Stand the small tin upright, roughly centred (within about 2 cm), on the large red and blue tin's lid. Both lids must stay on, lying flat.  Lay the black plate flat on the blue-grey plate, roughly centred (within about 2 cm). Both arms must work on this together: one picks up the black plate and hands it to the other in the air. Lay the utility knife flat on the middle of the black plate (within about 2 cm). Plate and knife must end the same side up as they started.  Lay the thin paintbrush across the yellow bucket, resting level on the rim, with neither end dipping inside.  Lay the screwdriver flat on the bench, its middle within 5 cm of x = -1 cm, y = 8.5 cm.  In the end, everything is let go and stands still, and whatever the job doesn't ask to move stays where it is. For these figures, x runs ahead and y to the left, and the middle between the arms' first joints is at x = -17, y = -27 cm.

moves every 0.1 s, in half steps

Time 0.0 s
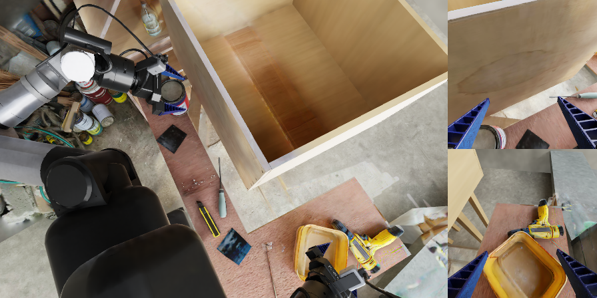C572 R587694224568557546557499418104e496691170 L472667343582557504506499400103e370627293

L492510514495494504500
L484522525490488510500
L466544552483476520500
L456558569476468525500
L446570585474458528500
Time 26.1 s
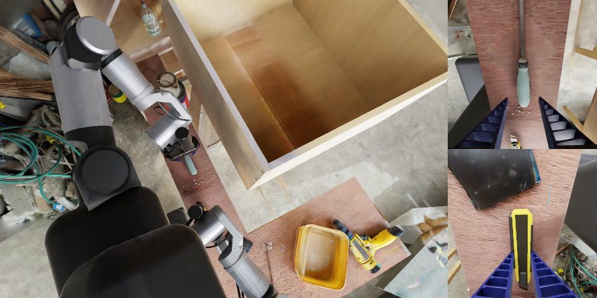C572 R487740249500600500415500448025e529673192 L465728309500600500590500543048e425612340

R551466458500478500490e564448468
R575480437500468497490
R578488429501464498490
R577498431500468500490
R568502439502472501490
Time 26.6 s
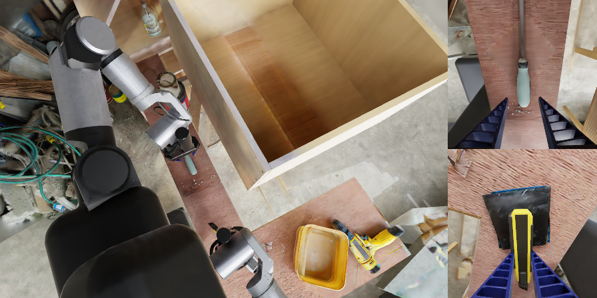C572 R504737234500600499431500427025e542661177 L465728309500600500590500543048e425612340

R551510456502480501490
R535516466500486500490
R513522482500492500490
R506526492
R498516499
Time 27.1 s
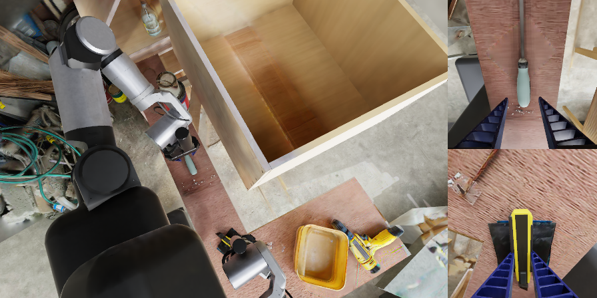C572 R512741227501600500440500420025e545657168 L465728309500600500590500543048e425612340

R497506500
hold
hold
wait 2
R500500500500500500524
R500500500500500500524
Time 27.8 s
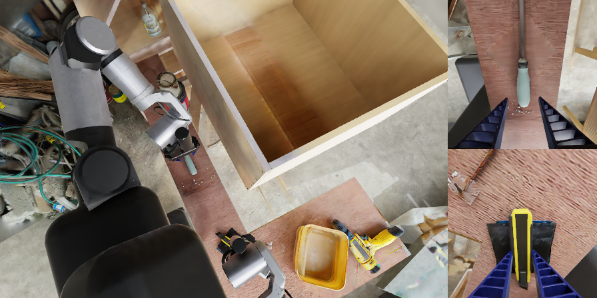C572 R512742227500600500440500420038e544658168 L465728309500600500590500543048e425612340

R500500500500500500517
hold
hold
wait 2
R502484497500502500500
R506466495500504500500
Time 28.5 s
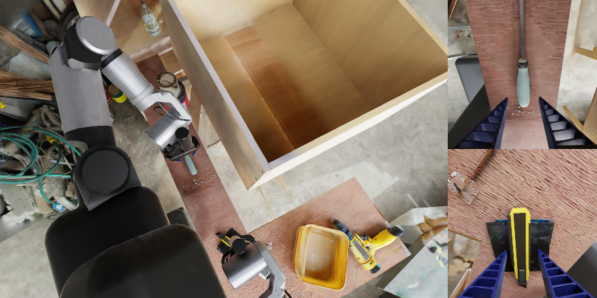C572 R512740226500600500439500420047e544656166 L465728309500600500590500543048e425612340

R534460471500520500500
R560466447501536498500
R578482423500550500500
R582490414500556500500
R589496409498558499500e465458391
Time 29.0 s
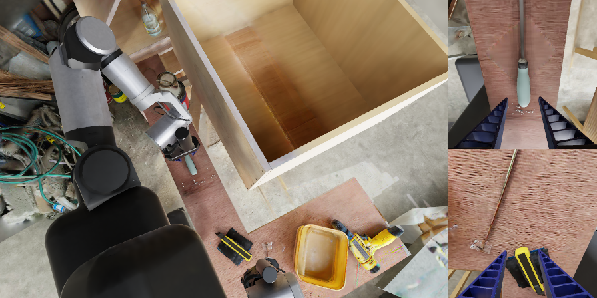C572 R527734212500600500417500444047e544646148 L465728309500600500590500543048e425612340

R585498414500556500500e459460404
R572502427500550500500
R561500438500540500500
R540500460500526500500
R532500471498518499500
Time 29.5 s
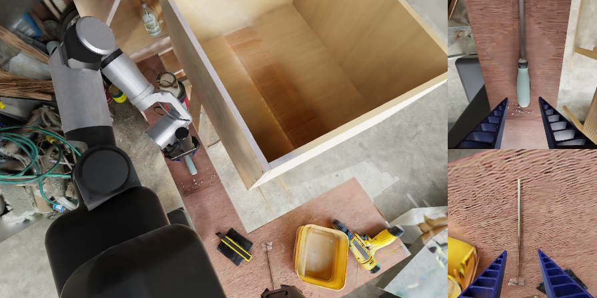C572 R543735195500600500402500480047e537637131 L465728309500600500590500543048e425612340

R512498487500510500500
R508498493
hold
hold
hold
R498506513500500500483
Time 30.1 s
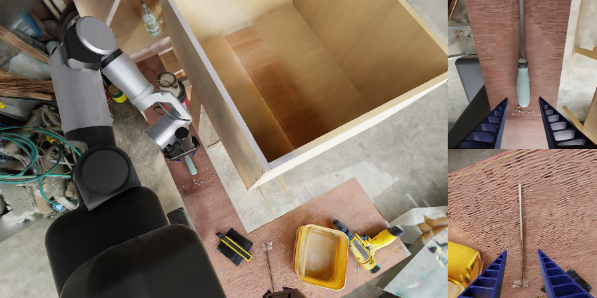C572 R544735194500600500401500483047e537637131 L465728309500600500590500543048e425612340

R495514524500498500483
R492530531500496500490
R493542530
R494538518
R499528504
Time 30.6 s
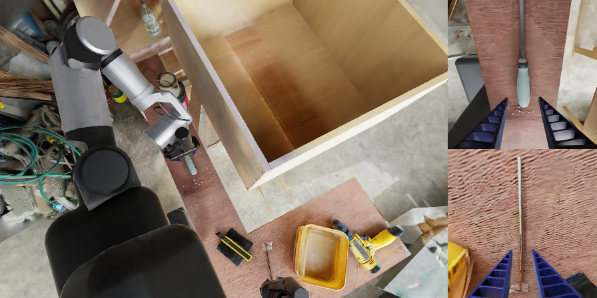C572 R543742201500600500402500482031e538645136 L465728309500600500590500543048e425612340

R501518498
R497512498
R498506499
R498504499
hold
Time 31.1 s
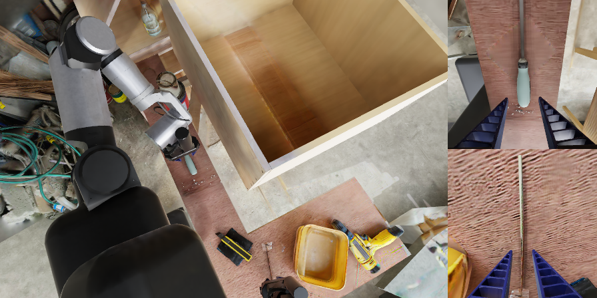C572 R543744200500600500402500482031e538646137 L465728309500600500590500543048e425612340

hold
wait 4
R500500500500500500469
R500500500500500500469
R500500500500500500483
hold
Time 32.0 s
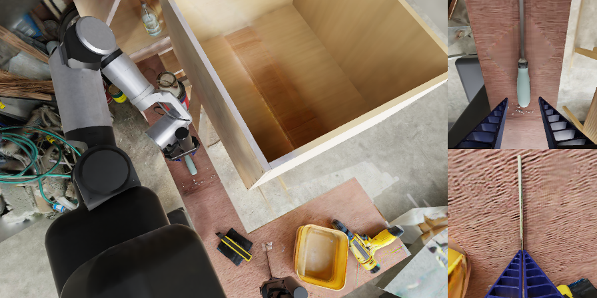C572 R543744200500600500402500482004e538646136 L465728309500600500590500543048e425612340

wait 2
R500484500
R500468500
R506430502501498498497
R509406504
R532402517501480498497
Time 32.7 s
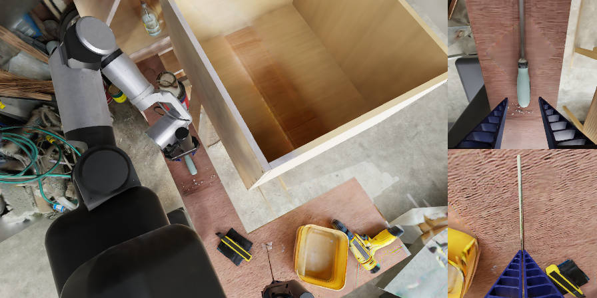C572 R543733200500600500402499481005e539639135 L465728309500600500590500543048e425612340

R551408528501462498497
R589436542501442496497
R607464551501426496497e533516562
R612488557501422498497e534530581
R614496558502422501497
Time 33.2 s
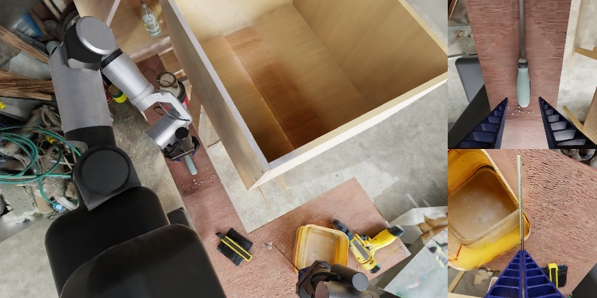C572 R565720212500600500435500424004e547638149 L465728309500600500590500543048e425612340

R606504552500428500497
R595508547498434499497
R572514534498452499497
R555518524500468500497
R528522509500484500497
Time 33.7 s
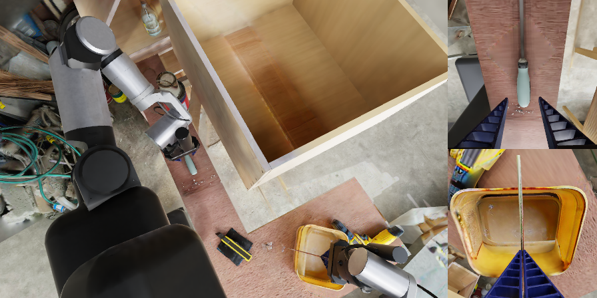C572 R584724221500600500477500403004e551641169 L465728309500600500590500543048e425612340

R510522503
R503512500
R498504499
hold
hold
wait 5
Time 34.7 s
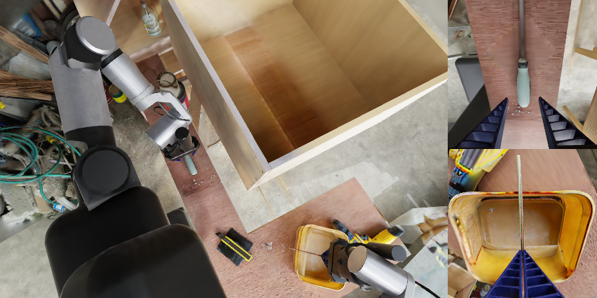C572 R584726221500600500478500402004e551642170 L465728309500600500590500543048e425612340

hold
R500500500500500500527
R500500500500500500527
R500500500500500500519
hold
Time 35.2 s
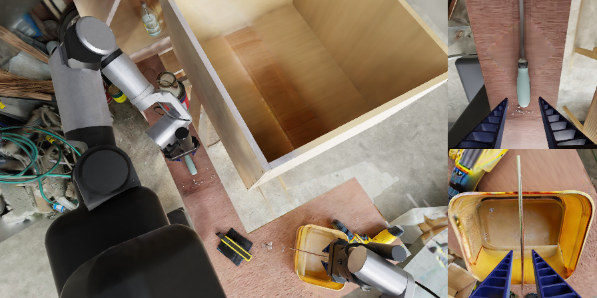C572 R584726221500600500478500402030e551642170 L465728309500600500590500543048e425612340

hold
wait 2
R500482500
R500464500
R502440504
R502428504
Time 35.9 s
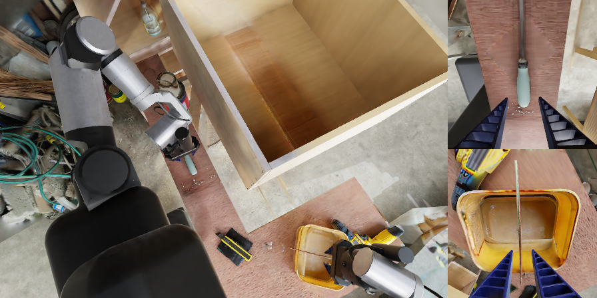C572 R584720221500600500478500403030e552639169 L465728309500600500590500543048e425612340

R504440505
R504460505
R500482503
R500492503
R500496503
